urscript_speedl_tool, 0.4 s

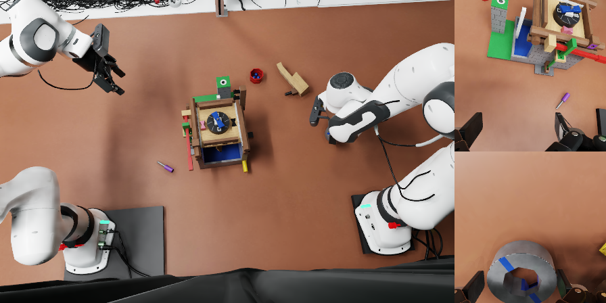R 425 1151 508, 24 97 -9, 33 0 94, 88. L -360 896 577, 51 84 -16, 16 -28 -94, 88. Camera 1171, -1 94 35, 100 1 0

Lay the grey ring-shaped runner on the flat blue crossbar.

speedl(in_tool([0.000, 0.000, 0.000, 0.00, 0.00, 0.00]), a=5) # right
rq_move(0) # right
speedl(in_tool([0.000, 0.000, 0.000, 0.00, 0.00, 0.00]), a=5) # left
rq_move(0) # left
